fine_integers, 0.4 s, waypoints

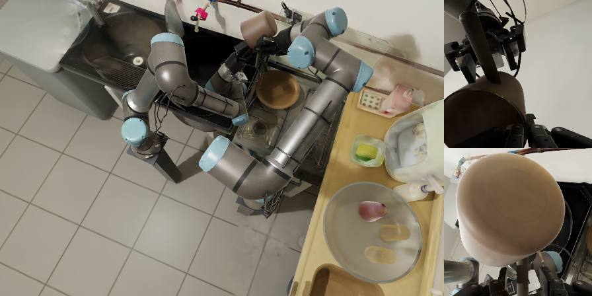R 405 -96 517, 2 62 -79, 41 -72 -56, 44. L 478 -61 493, 53 -42 74, 57 -47 -68, 6. Camera -233 -225 1369, 27 12 -96, 41 -91 0
40488,-9613,51730,-24341,-5110,-2009,4436,47844,-6079,49327,-4133,8210,-21317,626

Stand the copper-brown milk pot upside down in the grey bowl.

40493,-9387,51594,-24340,-5115,-2011,11,47854,-6063,49341,-4119,8199,-21311,20
